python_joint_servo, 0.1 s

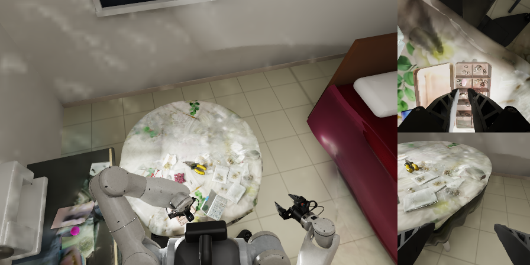R joints -128 -75 149 -122 8 29 72, 260 -399 124, 75 33 -57, 40 -92 0, 82. L joints 150 65 -127 -128 -26 23 -39, 255 91 55, -1 1 -100, -56 83 1, 13. Camera -82 21 1309, 54 -3 -84, -6 -100 -1
right.servo_j([-2.234, -1.303, 2.598, -2.127, 0.134, 0.512, 1.258])
right.gripper.move(0.082)
left.servo_j([2.625, 1.142, -2.225, -2.228, -0.449, 0.405, -0.676])
left.gripper.move(0.013)

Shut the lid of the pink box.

left.servo_j([2.547, 1.121, -2.266, -2.218, -0.486, 0.354, -0.746])
left.gripper.move(0.046)
